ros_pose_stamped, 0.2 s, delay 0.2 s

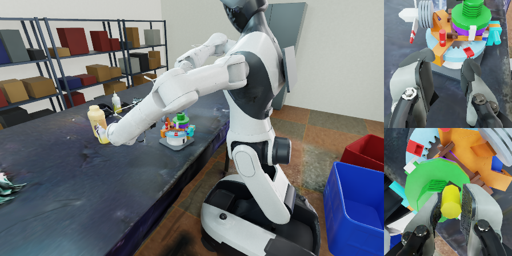R 379 117 234, 13 22 -97, 87 -50 0, 19. L 355 339 254, 22 -95 -20, -97 -23 0, 25. Camera -279 985 684, 46 -75 -47, -85 -53 0
right_pose: {position: {x: 0.3794, y: 0.1168, z: 0.2337}, orientation: {x: -0.858, y: -0.497, z: -0.111, w: 0.064}}
right_gripper: {position: 0.0193}
left_pose: {position: {x: 0.3553, y: 0.3388, z: 0.2541}, orientation: {x: 0.608, y: -0.482, z: 0.493, w: 0.394}}
left_gripper: {position: 0.0248}

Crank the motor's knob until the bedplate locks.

right_pose: {position: {x: 0.3501, y: 0.1360, z: 0.2337}, orientation: {x: -0.858, y: -0.497, z: -0.111, w: 0.066}}
right_gripper: {position: 0.0156}
left_pose: {position: {x: 0.3552, y: 0.3388, z: 0.2540}, orientation: {x: 0.608, y: -0.482, z: 0.493, w: 0.393}}
left_gripper: {position: 0.0250}
